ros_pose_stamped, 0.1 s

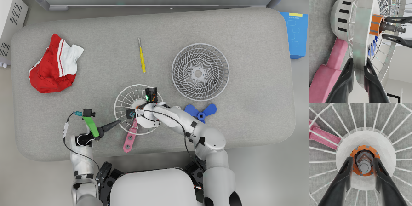R 291 26 79, 10 49 -87, 99 -2 10, 20. L 261 115 63, 35 -87 -36, 6 -36 93, 11. Camera 259 -16 1167, 5 -1 -100, -12 -99 1
right_pose: {position: {x: 0.2913, y: 0.0262, z: 0.0792}, orientation: {x: -0.681, y: -0.685, z: -0.216, w: 0.144}}
right_gripper: {position: 0.0203}
left_pose: {position: {x: 0.2612, y: 0.1153, z: 0.0633}, orientation: {x: 0.816, y: 0.122, z: 0.131, w: 0.550}}
left_gripper: {position: 0.0106}

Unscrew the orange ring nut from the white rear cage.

right_pose: {position: {x: 0.2917, y: 0.0227, z: 0.0761}, orientation: {x: -0.683, y: -0.686, z: -0.211, w: 0.139}}
right_gripper: {position: 0.0194}
left_pose: {position: {x: 0.2611, y: 0.1154, z: 0.0632}, orientation: {x: 0.816, y: 0.122, z: 0.130, w: 0.549}}
left_gripper: {position: 0.0018}
